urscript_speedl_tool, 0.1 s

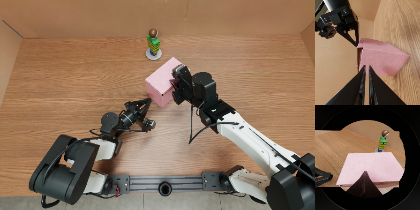R 56 607 321, -56 47 68, 77 0 63, 0. L -37 648 256, 71 7 70, 9 98 -19, 9. Camera 784, 0 94 35, 100 0 0

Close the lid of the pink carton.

speedl(in_tool([-0.029, 0.000, 0.007, 0.00, 0.00, 0.00]), a=5) # right
rq_move(255) # right
speedl(in_tool([0.006, -0.009, -0.002, 0.03, 0.03, 0.01]), a=5) # left
rq_move(227) # left
